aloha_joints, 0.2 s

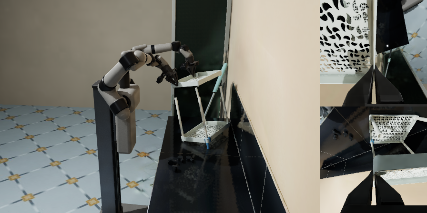R joints -131 30 -70 -124 3 26 -88, 334 100 383, 61 -22 -76, 42 90 8, 4. L joints -119 75 -91 -78 17 -31 -85, 420 373 374, 24 -2 -97, -88 43 -22, 3. Torso joints 578. Base. Camera 506 -1780 925, -14 93 -34, 99 15 0
[-2.078, 1.303, -1.594, -1.357, 0.292, -0.536, -1.478, 0.03, -2.292, 0.530, -1.220, -2.171, 0.044, 0.462, -1.532, 0.04, 0.578, 0.000, 0.000, 0.000]

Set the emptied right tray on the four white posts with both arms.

[-2.076, 1.304, -1.604, -1.365, 0.286, -0.531, -1.468, 0.00, -2.290, 0.526, -1.228, -2.180, 0.037, 0.477, -1.521, 0.00, 0.578, 0.000, 0.000, 0.000]
